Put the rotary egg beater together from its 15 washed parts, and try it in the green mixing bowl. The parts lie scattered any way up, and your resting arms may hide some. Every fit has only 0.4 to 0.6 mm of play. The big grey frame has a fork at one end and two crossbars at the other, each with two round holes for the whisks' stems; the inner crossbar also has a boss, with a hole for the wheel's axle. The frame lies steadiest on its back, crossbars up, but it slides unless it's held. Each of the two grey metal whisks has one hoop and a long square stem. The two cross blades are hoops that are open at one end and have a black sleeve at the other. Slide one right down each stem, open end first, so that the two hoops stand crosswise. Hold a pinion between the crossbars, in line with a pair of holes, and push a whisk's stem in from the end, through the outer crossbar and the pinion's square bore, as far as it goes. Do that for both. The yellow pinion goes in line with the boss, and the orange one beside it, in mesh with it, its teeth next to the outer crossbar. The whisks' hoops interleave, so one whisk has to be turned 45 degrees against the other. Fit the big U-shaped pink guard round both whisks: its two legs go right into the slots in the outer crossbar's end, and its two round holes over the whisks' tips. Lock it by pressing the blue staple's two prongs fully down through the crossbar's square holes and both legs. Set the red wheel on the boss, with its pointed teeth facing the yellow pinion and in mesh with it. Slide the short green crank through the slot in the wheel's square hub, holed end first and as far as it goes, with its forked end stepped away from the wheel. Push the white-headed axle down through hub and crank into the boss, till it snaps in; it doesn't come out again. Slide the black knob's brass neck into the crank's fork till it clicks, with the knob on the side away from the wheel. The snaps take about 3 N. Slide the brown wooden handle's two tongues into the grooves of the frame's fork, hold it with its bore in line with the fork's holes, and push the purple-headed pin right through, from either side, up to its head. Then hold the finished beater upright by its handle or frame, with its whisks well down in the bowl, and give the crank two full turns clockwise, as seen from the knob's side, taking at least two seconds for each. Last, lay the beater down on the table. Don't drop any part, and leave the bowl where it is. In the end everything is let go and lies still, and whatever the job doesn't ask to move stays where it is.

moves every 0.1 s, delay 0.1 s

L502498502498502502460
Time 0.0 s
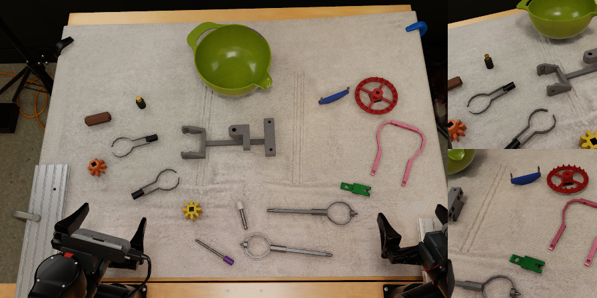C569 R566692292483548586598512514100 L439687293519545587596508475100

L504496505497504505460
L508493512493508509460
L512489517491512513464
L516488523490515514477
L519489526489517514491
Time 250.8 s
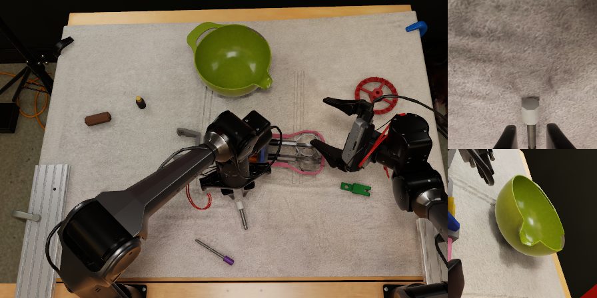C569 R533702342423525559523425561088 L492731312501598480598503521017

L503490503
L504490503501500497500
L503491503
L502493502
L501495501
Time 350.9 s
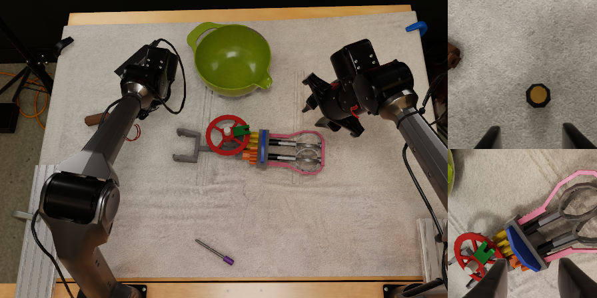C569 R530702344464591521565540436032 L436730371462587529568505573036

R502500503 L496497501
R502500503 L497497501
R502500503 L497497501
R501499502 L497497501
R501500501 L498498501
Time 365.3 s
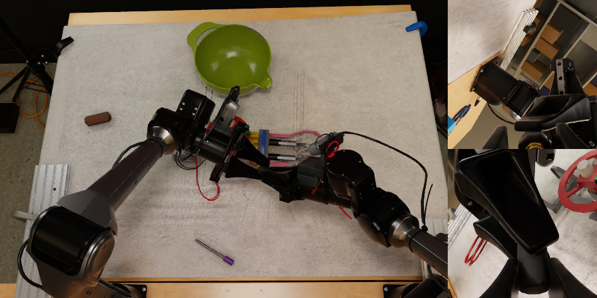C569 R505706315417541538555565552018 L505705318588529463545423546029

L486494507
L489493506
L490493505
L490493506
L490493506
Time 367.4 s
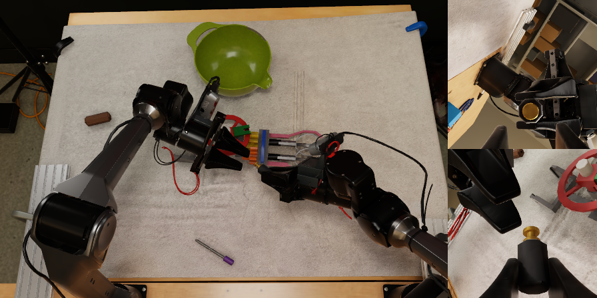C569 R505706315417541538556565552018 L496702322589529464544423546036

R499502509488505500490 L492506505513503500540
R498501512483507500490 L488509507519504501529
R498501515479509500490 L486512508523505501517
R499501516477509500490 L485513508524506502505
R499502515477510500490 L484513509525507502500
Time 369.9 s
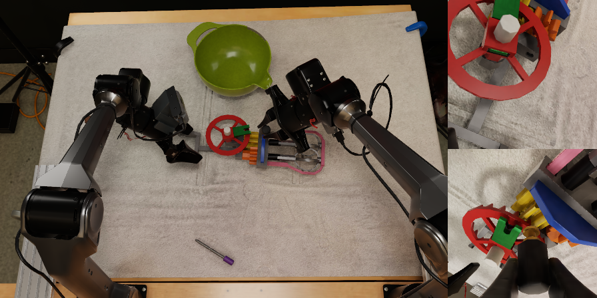C569 R505717344444583506542535416018 L467723338566574486525461411092

R499499511479516497490 L482513512519517508500
R499500510480516497490 L481513511518517508500
R499499509480515497490 L482513511518517509500
R499498505486511498490 L486510508512512507500
R496499502489508498490 L488508508511510506500
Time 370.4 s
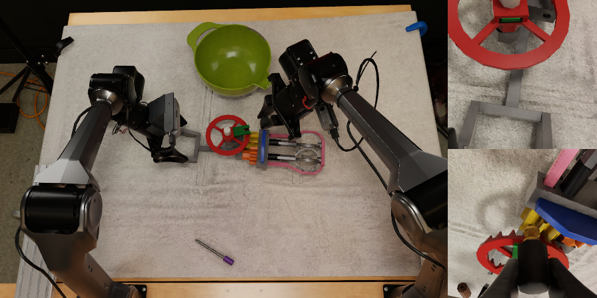C569 R505718349449586497524510403018 L461727342558581491505485401092

R492501500492506499490 L489507507509509506500
R490501499493505499490 L489507507509509506500
R491501498494504500490 L491507506507507505500
R490500496495502500490 L492506505506506504500
R490499496497501500490 L493505504505504504500
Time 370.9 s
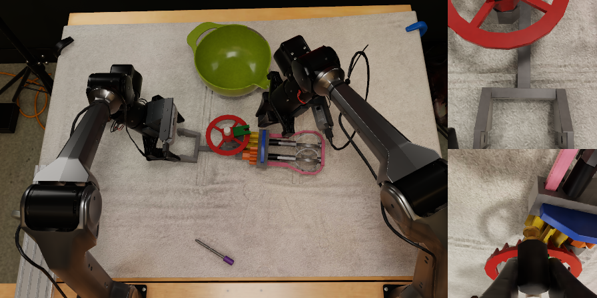C569 R504721351451587493516501401018 L457730344553585494494496400092

R489499495 L493504504504504504500
R490499495 L494504503503504504500
R492497496 L495503502502502503500
R494496498 L496503501501501503500
R496495498 L497502501
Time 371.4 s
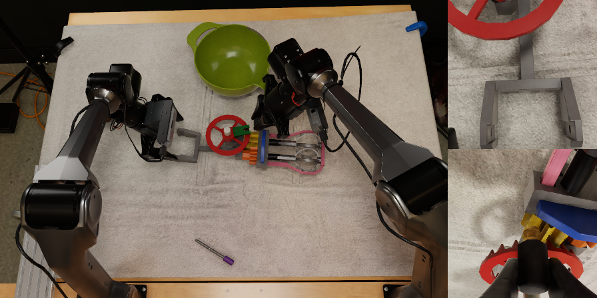C569 R501722350451587491516499401018 L456731345551586495488501401092

R496495499 L497502501
R496495499 L497502501
R496495499 L498501500
R497496499
R498497499
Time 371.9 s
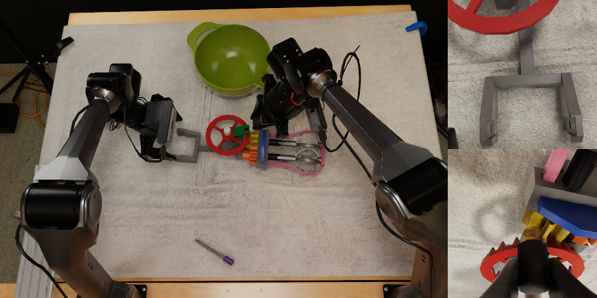C569 R501722350451587492516499401018 L455731345549587495488501401092

R499498498
R499498498
R500499498
R500499499
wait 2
L504506500
L508511499
L509515498
L509514496
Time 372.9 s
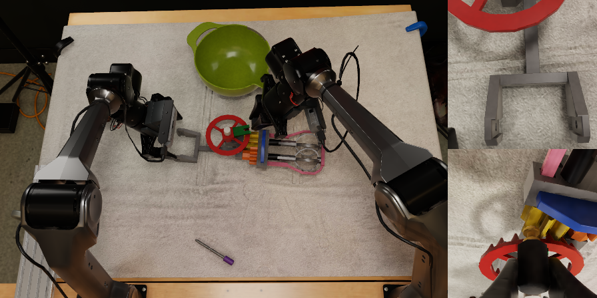C569 R500721350451587491516499401018 L456732346549587497489502401092

L508513496
L507511497
L507511497
L507512496
L507512495
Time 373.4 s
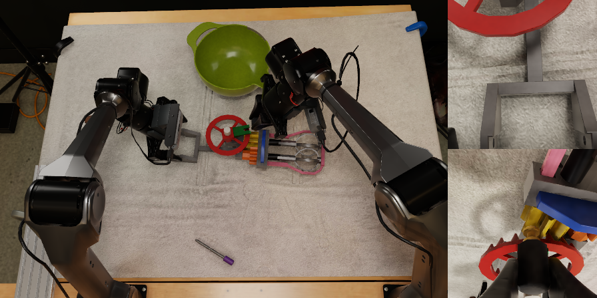C569 R500721350451587491516499401018 L458736346549587497489502401092

L507512495
L506509496
L504506496
L503504496
L503504496
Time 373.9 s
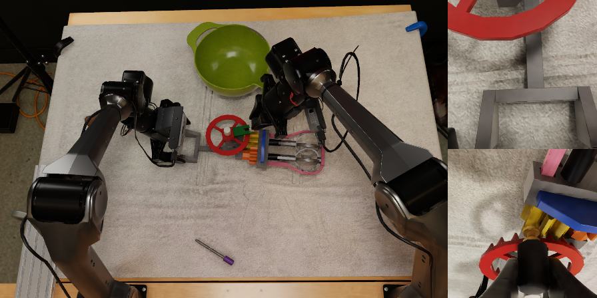C569 R500721350451587491516499401018 L459738346549587497489502401092

L503504496
L503504496
L502503497
L501502498
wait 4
L500500500500500499460
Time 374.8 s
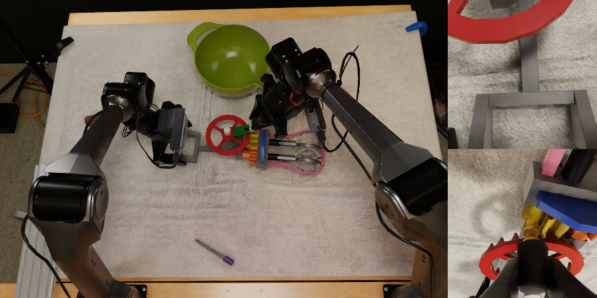C569 R500721350451587491516499401018 L460739345549587495489501401092

L500500500500500499460
L500500500500500499460
L500500500500500499460
L500499500500500499460
L500499500500500499460
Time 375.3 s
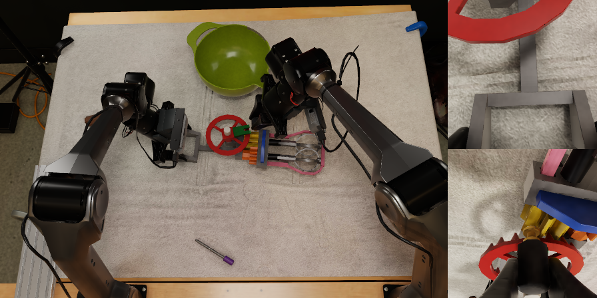C569 R500721350451587491516499401018 L460739345549587495489501401074

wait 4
R497499499499500501490
R495498497
R495499498
R496499498
R497499499
R498499500
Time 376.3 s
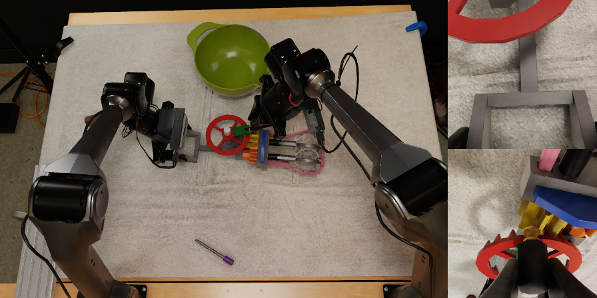C569 R499721349450586491516498401018 L460739345549587495489501401074

hold
R498499500
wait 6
R499501500
hold
R498501500
R498501500
R498501500
R499502500
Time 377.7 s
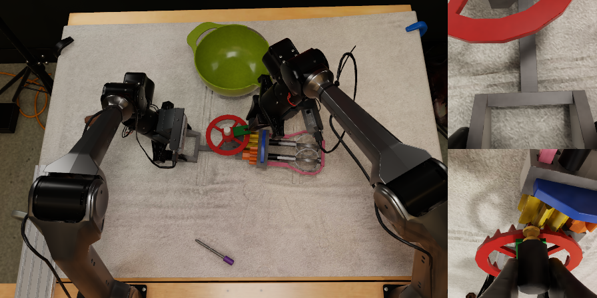C569 R498721349450586491516498401018 L460739345550587495489501401074

R499502500
R499502500
R498501500
R498501500
R498501500
R498501501
R496501500
R493501500
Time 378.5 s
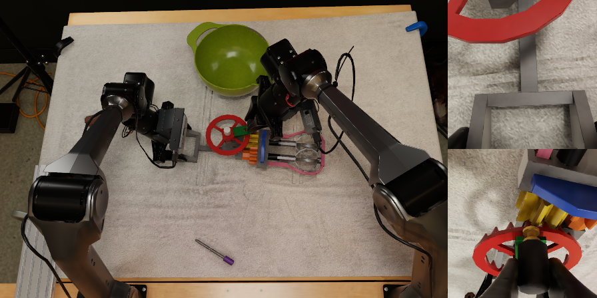C569 R498721349450586490516498401018 L460739345550587495489501401074

R492501499
R495501500
R497501501
R498501501
R498501500
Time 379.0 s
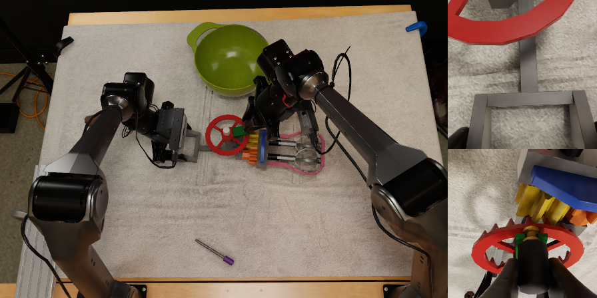C569 R496721348450586490515498401018 L460739345550587495489501401074

R498501500
R498501500
R498501500
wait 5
R497500499
R494499498
R492498497
R494498497
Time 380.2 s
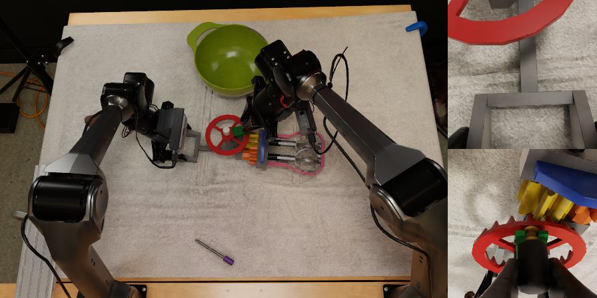C569 R495721348450586491516498401018 L460739345550587495489501401074

R495499499
R494499499
R491499498499500500490
R489499497
R490499495
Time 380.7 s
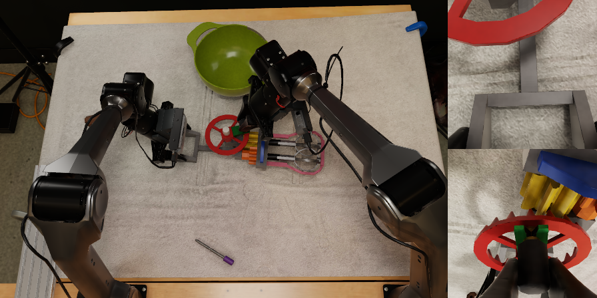C569 R493721349451587492514499401018 L460739345550587495489501401074

R491499493
R492499492
R492499492
R492499492
R492499492
R492499492
R493499492
R497499497499499501514 L500500500500500500514
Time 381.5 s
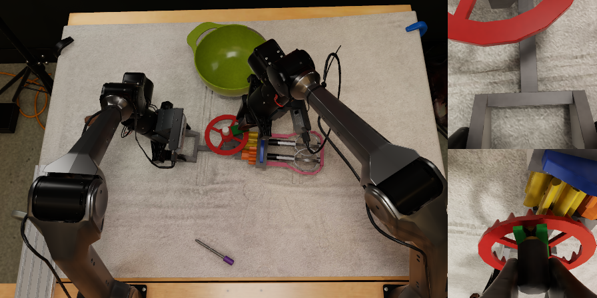C569 R493721350452587493513499401018 L459739345550587495489501401074

R501500501500501500512 L499500500500500500512
R501500501500501500509 L499500500500500500510
R507500505 L496500500
R513494507 L493498500
R516488508 L492495501
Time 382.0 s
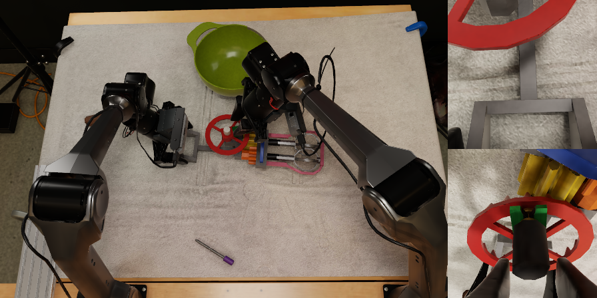C569 R490721348451587491515499401029 L461739345551586495489500401085

R521477507501501498500 L489489501
R525468506 L487483502
R523471498505495498500 L483478505502500502500
R520478492508491497500 L481475507502499503500
R516491486512486497500 L476478510502498505500
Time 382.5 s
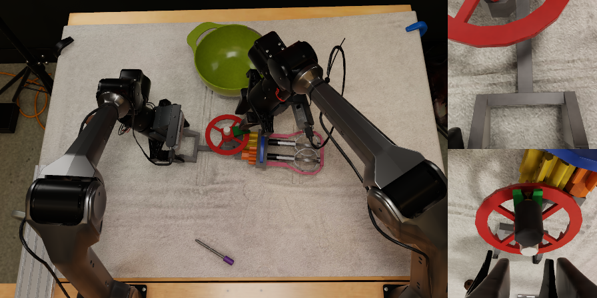C569 R493712348451587492518501402029 L459735345551586494490499401085

R514502481513484495500 L471482513502497507500
R511508479514482494500 L464489517502496510500
R509508480515481495500 L460494520502495513500
R509507481516481496500 L456500521501494514500
R510507481516481496500 L454504520499493515500
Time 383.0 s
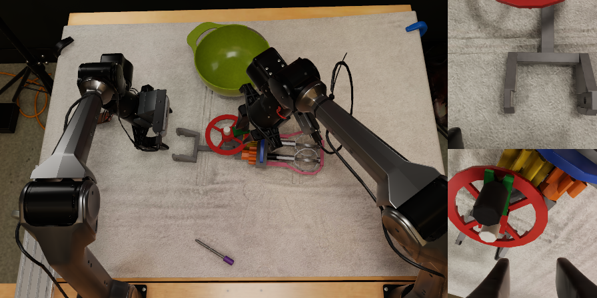C569 R494713338456589494543516411029 L449728351543590498496500400085

R510507482516481496500 L453505518498493515500
R509507482516481496500 L452504518498493515500
R509506482517481496500 L452503516498493515500
R509506482517482496500 L451503514498492515500
R509507482517482496500 L450502512498492515500
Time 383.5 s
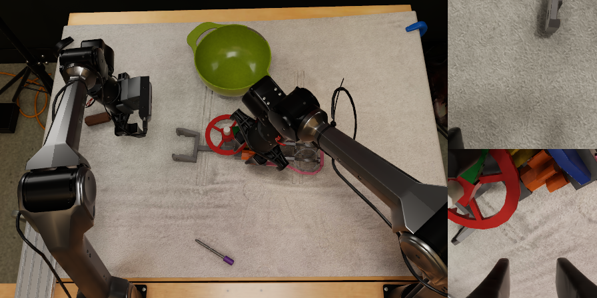C569 R494716328459591500566530431029 L434729359527596501505500400085

R508507482516482495500 L449502511498492515500
R508507482516481495500 L449501510498492515500
R508507482516481496500 L449500508498492515500
R509507482516481496500 L453500506497493513500
R508507483517482496500 L456499504497494512500
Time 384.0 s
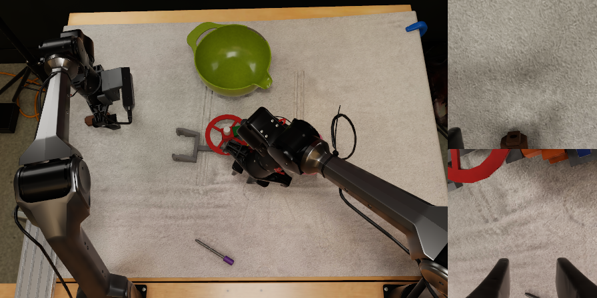C569 R493718318461592506583538460029 L417728364510599502516501401085

R508507483517482496500 L465500502497496510500
R508507483517482496500 L472500500498497508500
R508507483517482496500 L480501499498498506500
R507507483517482496500 L486501499499499504500
R507506483517482497500 L489501498499500503500
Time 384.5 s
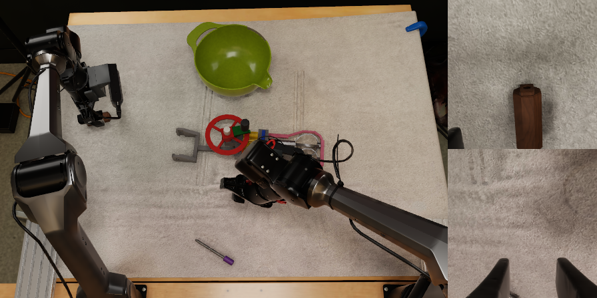C569 R493721307461591513591540493029 L409728366502600501521501402085

R507507483517482497500 L489502498499500503500
R507507483517482497500 L489502498499500503500
R506507482517482496500 L489502498499500503500
R506507483518482496500 L492501498
R506506483518482497500 L494501499
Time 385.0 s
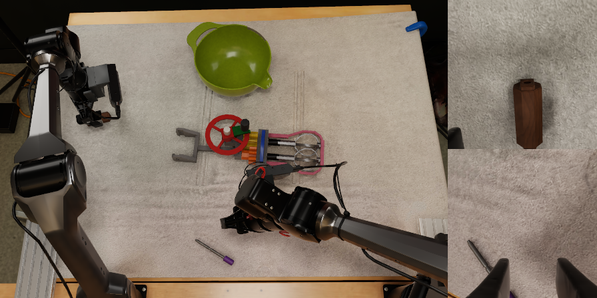C569 R492724297458589519589536527029 L407728366500600501521500402085

R506506483518483497500 L497501500
R506506483518483497500
R506507483518483497500
R505507483518483497500
R505507484518484497500
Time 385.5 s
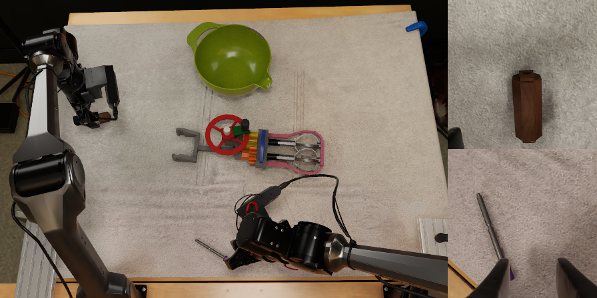C569 R492727286454586524578525558029 L406728365499600500521500402085

R505506486517486498500
R505504492514490498500
R505503496512492499500
R505502498511494499500
R506502498510495499500
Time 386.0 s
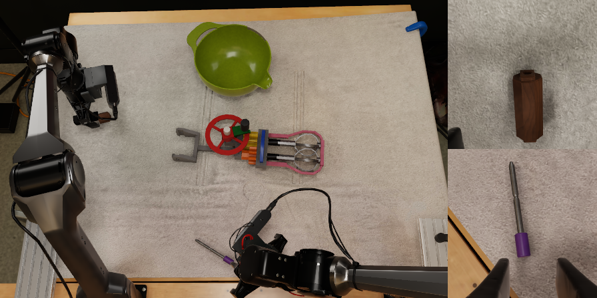C569 R491729277450582528564513576029 L406728365499600500521500402085

R506502499509496499500
R506502501508497499500
R506502502508497499500
R506502502508497499500
R506501503507497499500
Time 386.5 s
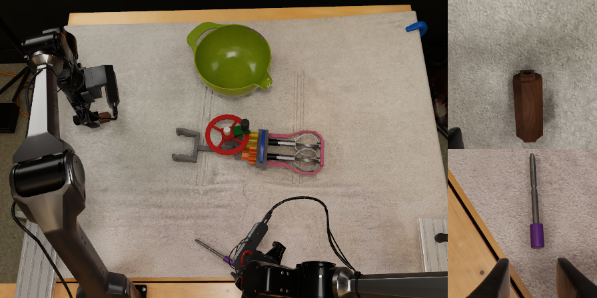C569 R491730273448580530556506582029 L406728365499600500521500402085

R506501506506499499500
R506500508504501499500
R506500509504502499500
R506500510503503499500
R506500510503503499500
R506500510503503499500
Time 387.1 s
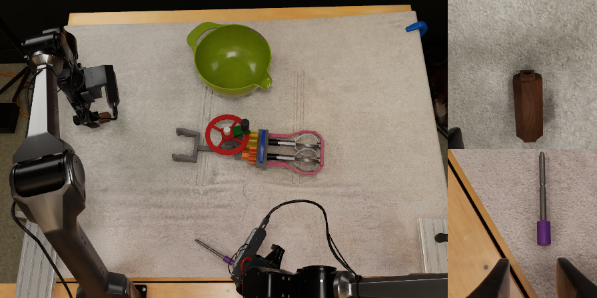C569 R490730272447579530553503585029 L406728365499600500521500402085

R505501508503502499500
R504501506
R503501504
R501500502
hold
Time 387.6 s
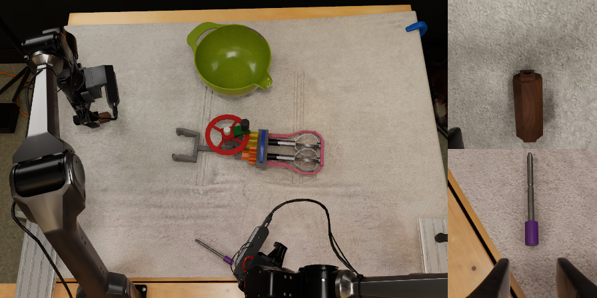C569 R492730274448579533554500584029 L406728365499600500521500402085

hold
hold
R494508504 L501511500500500499460
R490515508 L502520501500500499460
R487519509500501501500 L502526501500501499471
R489514505 L502522499499501499491
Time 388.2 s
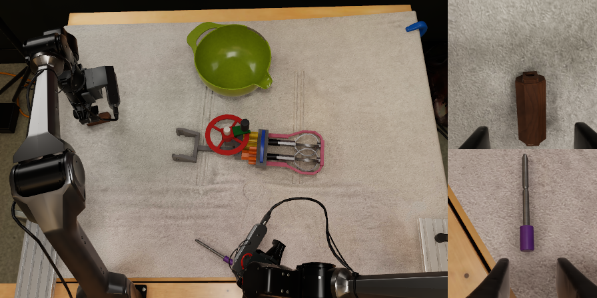C569 R491733276449579535555499583029 L405730366499600501521501402048

R489512503 L503520499
R491511502 L502517499
R491512502 L502516499
R490509501 L502515498
R490508501 L502514498
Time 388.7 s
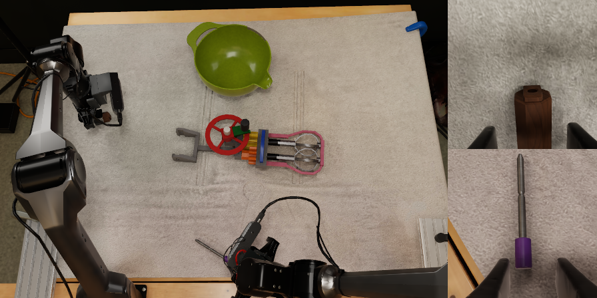C569 R488738278449578536556499583029 L406737366499600500521501402043

R490507501 L502514498
R489506500498498501500 L502514499
R488505500498498502500 L502513498
R490502499498498502500 L502510498
R491500498 L502507498
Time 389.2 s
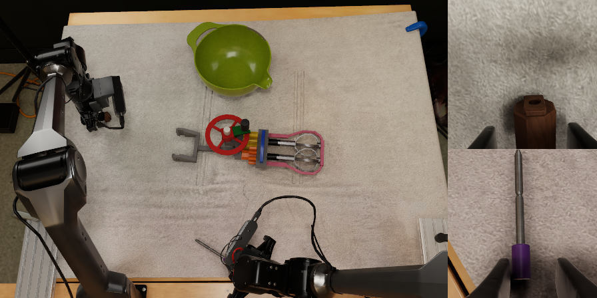C569 R487741280449579536556499583029 L406740366499600500521501402043

R493499497 L502505498
R493500497 L502505498
R493500497 L502505498
R493500497 L502505498
R495499498 L502504498
R497499498 L502502499
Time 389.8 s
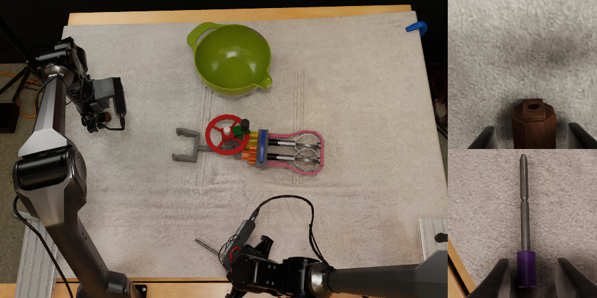C569 R485741279448578534555500583029 L406742366499600500521500402043

hold
hold
hold
hold
R500500500500500500472 L500500500500500500460
